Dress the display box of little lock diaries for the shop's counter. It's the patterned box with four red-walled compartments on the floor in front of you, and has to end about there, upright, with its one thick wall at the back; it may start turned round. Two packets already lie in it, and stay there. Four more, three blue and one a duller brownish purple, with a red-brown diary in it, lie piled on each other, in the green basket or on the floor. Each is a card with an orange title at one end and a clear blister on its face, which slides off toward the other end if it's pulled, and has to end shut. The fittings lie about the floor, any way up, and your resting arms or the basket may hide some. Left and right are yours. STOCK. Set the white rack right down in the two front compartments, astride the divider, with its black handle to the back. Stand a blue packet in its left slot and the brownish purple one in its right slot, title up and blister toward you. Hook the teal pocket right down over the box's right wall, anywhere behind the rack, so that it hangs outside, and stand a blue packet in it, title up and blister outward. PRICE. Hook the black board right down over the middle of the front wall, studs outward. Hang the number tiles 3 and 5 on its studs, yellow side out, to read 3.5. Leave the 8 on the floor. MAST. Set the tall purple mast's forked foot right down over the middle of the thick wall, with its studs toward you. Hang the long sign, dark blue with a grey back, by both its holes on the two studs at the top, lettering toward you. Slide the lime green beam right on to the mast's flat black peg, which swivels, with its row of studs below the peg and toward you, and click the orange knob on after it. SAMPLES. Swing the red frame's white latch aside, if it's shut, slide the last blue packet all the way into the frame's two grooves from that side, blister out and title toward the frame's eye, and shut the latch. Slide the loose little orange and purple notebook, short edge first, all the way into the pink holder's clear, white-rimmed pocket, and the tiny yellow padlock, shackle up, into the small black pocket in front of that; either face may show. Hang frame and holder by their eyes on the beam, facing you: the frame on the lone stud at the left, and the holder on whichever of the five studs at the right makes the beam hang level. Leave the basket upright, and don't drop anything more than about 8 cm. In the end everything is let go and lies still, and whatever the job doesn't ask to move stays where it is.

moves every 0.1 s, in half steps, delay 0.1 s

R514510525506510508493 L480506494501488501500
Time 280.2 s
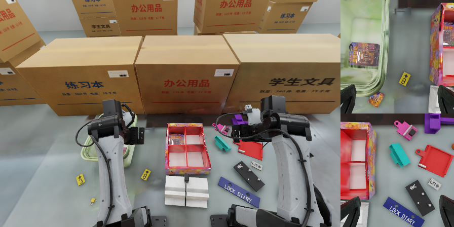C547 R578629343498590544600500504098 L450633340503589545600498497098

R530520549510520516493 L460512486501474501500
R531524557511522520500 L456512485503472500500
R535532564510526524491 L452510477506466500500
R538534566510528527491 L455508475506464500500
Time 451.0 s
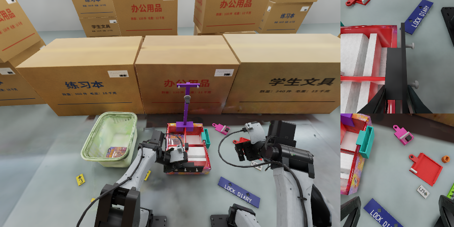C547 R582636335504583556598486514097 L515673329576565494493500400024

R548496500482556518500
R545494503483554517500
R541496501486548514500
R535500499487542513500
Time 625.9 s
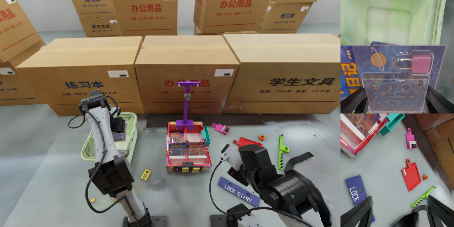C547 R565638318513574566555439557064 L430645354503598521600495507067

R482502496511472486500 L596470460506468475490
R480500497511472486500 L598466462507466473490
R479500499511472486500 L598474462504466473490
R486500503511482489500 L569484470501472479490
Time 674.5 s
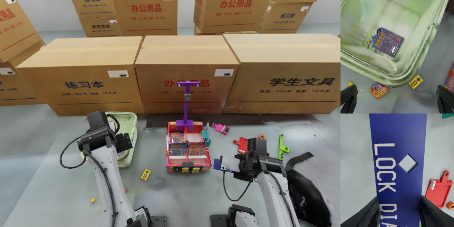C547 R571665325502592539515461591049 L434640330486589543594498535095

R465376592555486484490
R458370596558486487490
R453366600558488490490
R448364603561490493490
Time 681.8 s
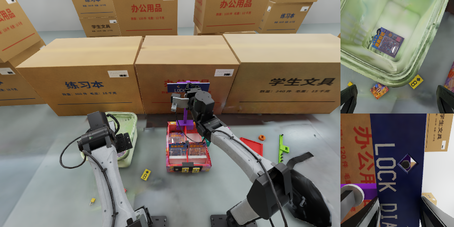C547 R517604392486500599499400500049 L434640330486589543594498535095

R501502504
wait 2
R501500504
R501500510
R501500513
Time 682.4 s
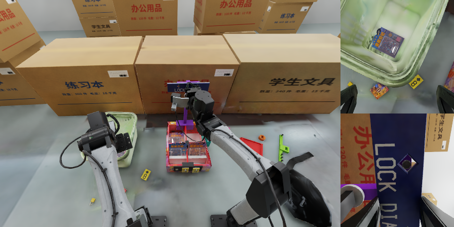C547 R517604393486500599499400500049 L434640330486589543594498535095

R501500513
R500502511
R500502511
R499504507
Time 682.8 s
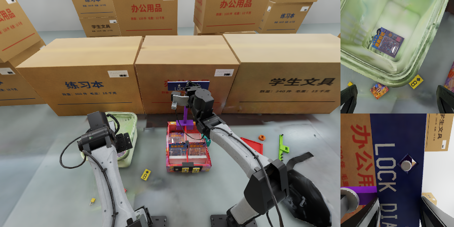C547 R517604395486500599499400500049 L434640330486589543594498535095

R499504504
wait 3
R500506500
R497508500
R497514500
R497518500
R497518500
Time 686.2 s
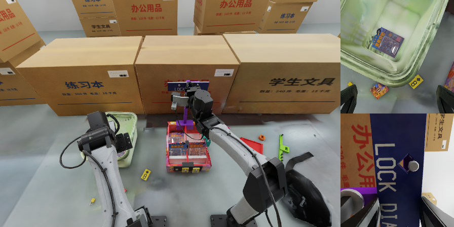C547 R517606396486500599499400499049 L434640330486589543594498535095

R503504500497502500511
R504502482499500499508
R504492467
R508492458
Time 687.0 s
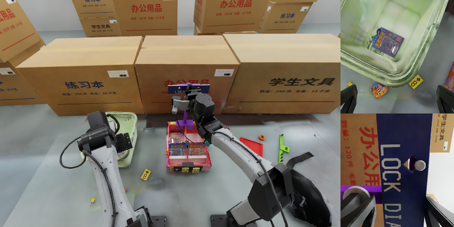C547 R517608391484501599499400501060 L434640330486589543594498535095

R511492472
R510492473
R508482475
R507466473507502504500
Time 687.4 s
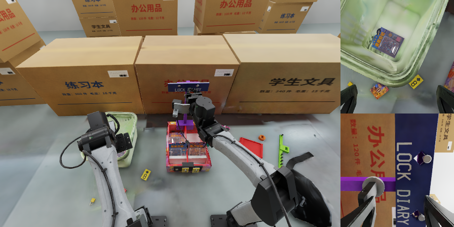C547 R518611388485505599497400505060 L434640330486589543594498535095

R507466476507502504500
R507464482510502504500
R507464484510502504500
R506464486510502504500
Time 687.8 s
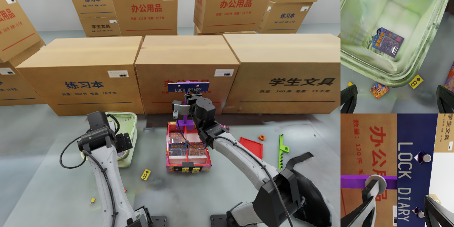C547 R518611387485506599497400506060 L434640330486589543594498535095

R506462486511502506500
R506462486511500506500
R506464489510500504500
R504468493510500504500
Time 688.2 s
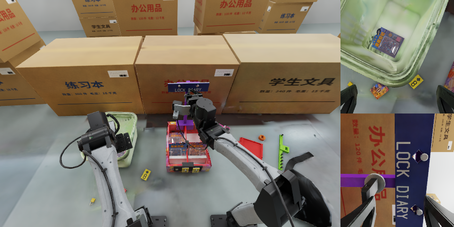C547 R519609385485504599497400504060 L434640330486589543594498535095

R501478499507500504500
R500486500
R500492500
R499494501
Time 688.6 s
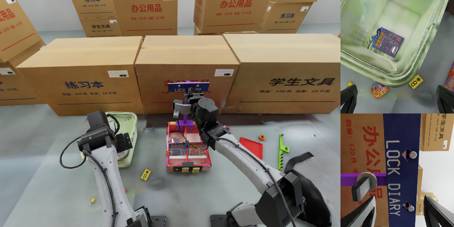C547 R519607385485502599499400502060 L434640330486589543594498535095

R499496501
hold
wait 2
R530500499494506506500
R561498493487512513500
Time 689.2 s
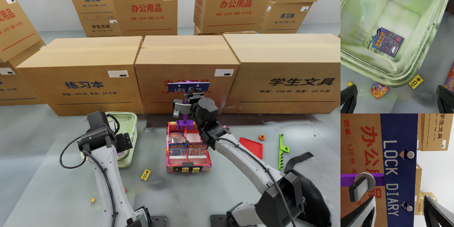C547 R519607385485501599500400501060 L434640330486589543594498535095

R585498489482516518500
R578500490482514516500
R576512489480516517500
R575526490476516518500
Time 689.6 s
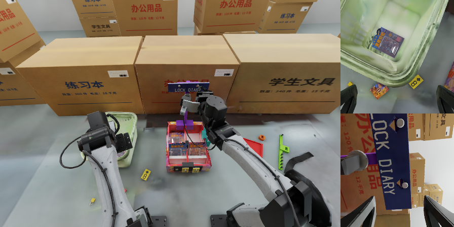C547 R530604383493505600509401505060 L434640330486589543594498535095

R585534489472518520500
R592538487470520521506
R589542484472520523506
R582542486472520523500
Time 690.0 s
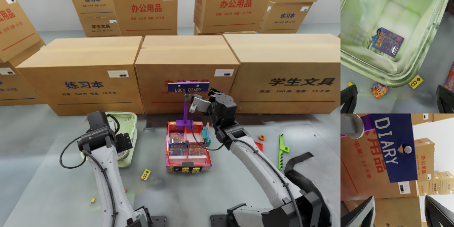C547 R545607383504515599520403514065 L434640330486589543594498535095

R581548484472520523500
R579554486472520523500
R575552484475520523500
R574554483475520523500
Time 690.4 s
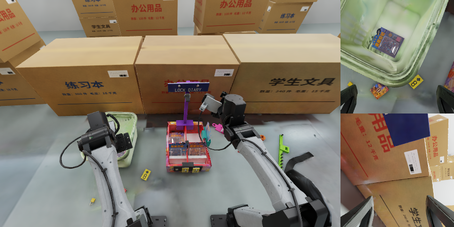C547 R558613382515527595532407521065 L434640330486589543594498535095

R572558482475522525500
R571558483476520524500
R572562482476522524506
R571566483475522525506
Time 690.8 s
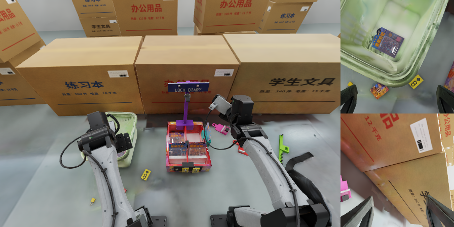C547 R571619380523536590544413523068 L434640330486589543594498535095

R565568483475522523500
R566576484473522524500
R566582487473522527500
R565584489473522527500
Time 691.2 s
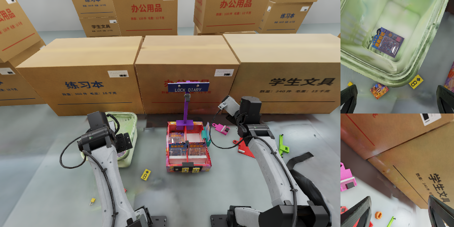C547 R583625378531545583556420523071 L434640330486589543594498535095

R562586489473524527500
R562584489473524527500
R561580487476522527500
R565578486477524528500
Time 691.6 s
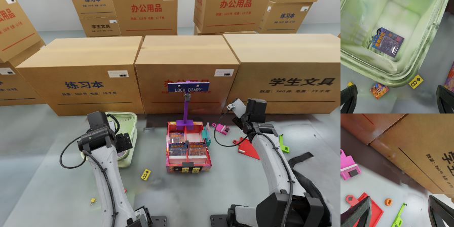C547 R594635378537557574567429521071 L434640330486589543594498535095

R564576484479524527500
R559572486479524527500
R561574484480524528500
R562576483480526531500
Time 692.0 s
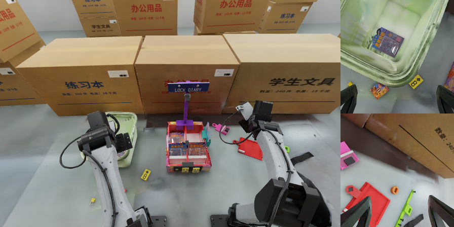C547 R606643376540565564577438516071 L434640330486589543594498535095

R561574482482524530500
R559576483482524530500
R559576480482524530500
R558574482483524531500
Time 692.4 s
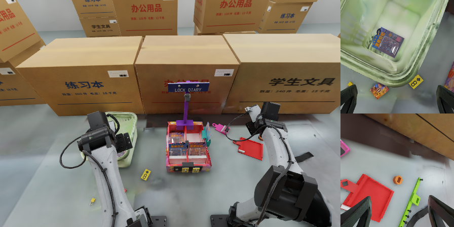C547 R617652375541573554585447508071 L434640330486589543594498535095

R561576479483526531500
R559576477483526534500
R558576476483526534500
R559576474484526535500
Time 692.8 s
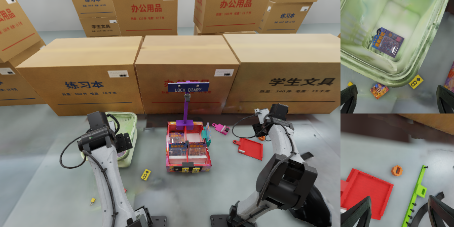C547 R630660373539580545590458497071 L434640330486589543594498535095

R557578472484526535500
R555578470487524535500
R557578469487524535500
R557576469489524537500
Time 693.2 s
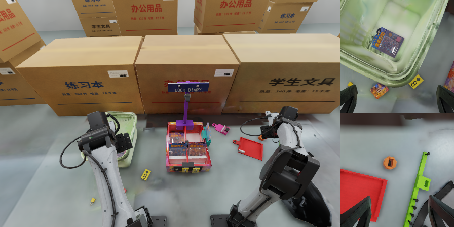C547 R642669370535586537594468485071 L434640330486589543594498535095

R558574470489526537500
R558572467490526538500
R558570465490526538500
R554568463493524538500
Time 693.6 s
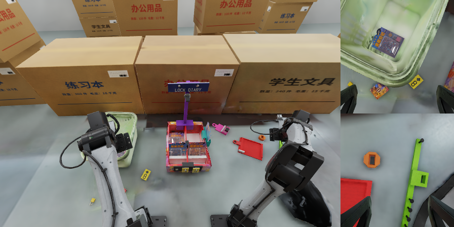C547 R656676368530590532593478471071 L434640330486589543594498535095

R532560467493518533500
R523556469494514531500
R516550473494512531500
R518546476496510530500
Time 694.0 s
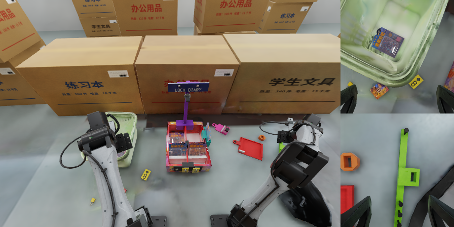C547 R665680365526592530592486462071 L434640330486589543594498535095

R517546472496510527500
R507548470493508527500
R499544473494506525500
R496542479494504523500
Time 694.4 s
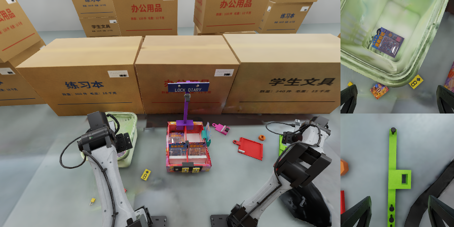C547 R671681364524593530590490458071 L434640330486589543594498535095

R494542477494504523500
R497542477494506523500
R499542479494506523500
R494542477494504523500
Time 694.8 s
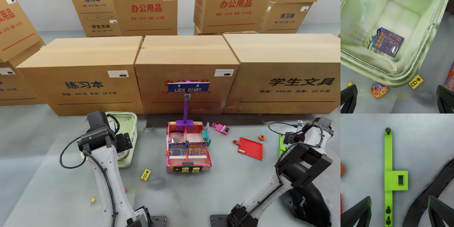C547 R673682363522593530589493455071 L434640330486589543594498535095

R490540479493502521500
R483540480494502520500
R482538482493500518500
R482538482493500518500
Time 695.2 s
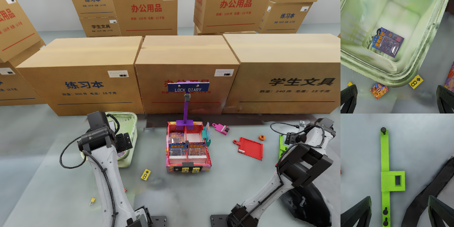C547 R674682363521593530589494454071 L434640330486589543594498535095

R482538482493500518500
R484534484493500516500
R489522489496500510500
R493506496
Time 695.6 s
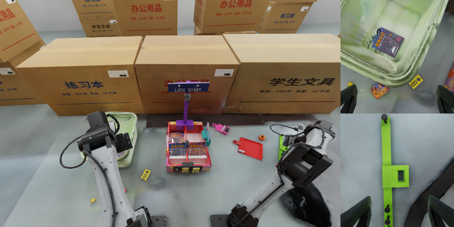C547 R672688360515595526589499454071 L434640330486589543594498535095

R497496500
R500496500
R501496501
R501496501
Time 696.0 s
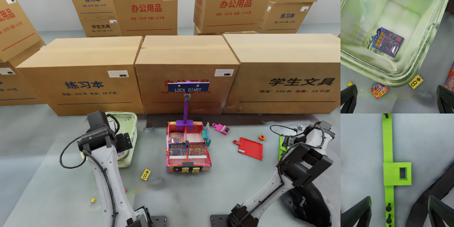C547 R672688360514595527589500454071 L434640330486589543594498535095

R501496501
R501496501
R501496501
R501496501
R501496501
R501496501
R501496501
R501496501
R501496501
R501496501
R501496501
R501496501
R501496501
R506518508
R507536516501500496500
R509542517
R504558510
R500564506
R496570504
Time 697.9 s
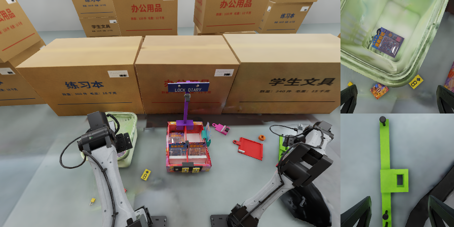C547 R674689362517594529589498454071 L434640330486589543594498535095

R494568503494500506500
R493558501494500506500
R492554503494500506500
R490554501494500506500
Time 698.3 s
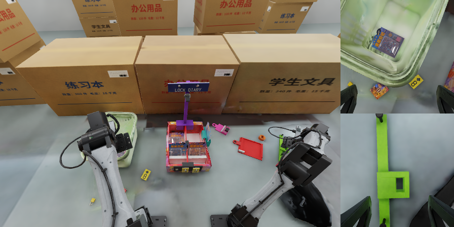C547 R674693363517594529589498454071 L434640330486589543594498535095

R490558501494500506500
R487562501493500507500
R487560501493500507500
R487552501494500506500
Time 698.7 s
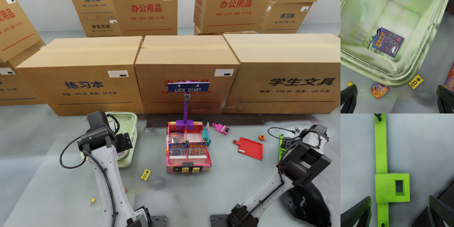C547 R675696363517594529589498454071 L434640330486589543594498535095

R487546499494500506500
R489542497494500506500
R489538497494500506500
R489538497494500506500
